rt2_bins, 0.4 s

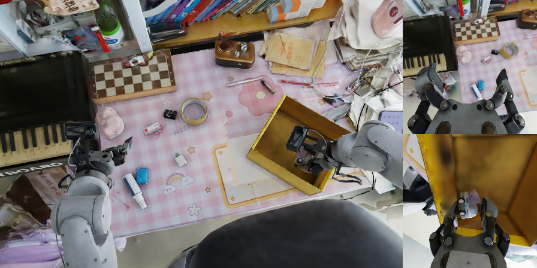R 322 -292 89, 12 32 -94, 76 -64 -12, 53. L 459 250 226, 80 -10 -59, -14 -99 -2, 121. Camera 191 51 1032, 28 -6 -96, -20 -98 0

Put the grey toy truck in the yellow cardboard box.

0 127 127 107 127 129 126 231 128 128 128 128 128 128 0
